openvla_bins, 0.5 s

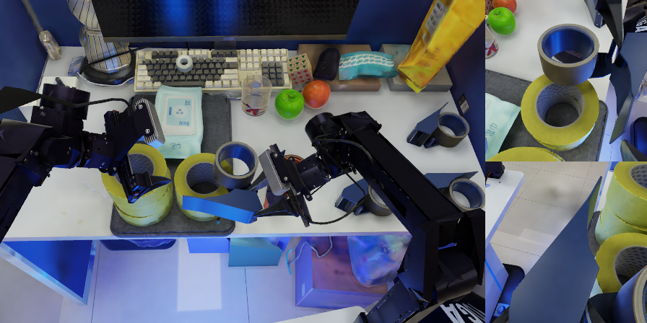R 25 77 734, -86 47 21, -35 -83 43, 41. L -149 -5 688, 69 9 72, 34 84 -43, 88. Camera 858, 6 -51 -86

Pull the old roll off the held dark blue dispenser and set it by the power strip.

109 135 120 130 119 109 0 140 123 130 122 131 149 255
